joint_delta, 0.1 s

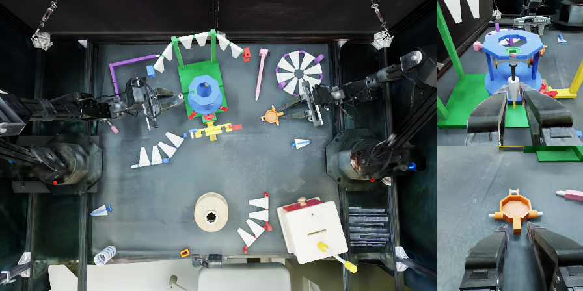R joints -83 29 57 -97 -70 4, 166 -239 14, -23 91 -34, 97 24 0, 21. L joints 43 12 61 32 -65 -9, 192 105 111, 22 -96 -16, -97 -22 0, 11. Camera -20 6 857, 9 -2 -100, -1 -100 2

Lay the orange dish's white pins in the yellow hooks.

R504502501501501497501 L500500500500500500489
